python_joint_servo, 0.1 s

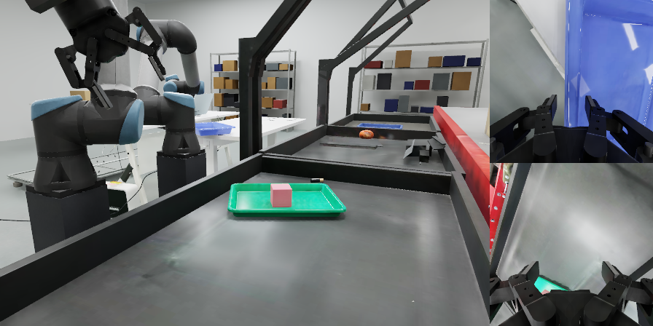R joints -233 -103 119 -107 -63 2, 428 -413 362, 37 26 -89, -73 -51 -45, 85. L joints -61 -49 86 -135 -106 -28, -407 855 136, 18 25 -95, 54 78 31, 40. Camera 810 -800 370, -44 87 -23, 89 45 0
right.servo_j([-4.072, -1.794, 2.074, -1.866, -1.100, 0.034])
right.gripper.move(0.085)
left.servo_j([-1.065, -0.847, 1.499, -2.361, -1.854, -0.483])
left.gripper.move(0.040)

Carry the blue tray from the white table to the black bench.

left.servo_j([-1.069, -0.843, 1.509, -2.377, -1.854, -0.488])
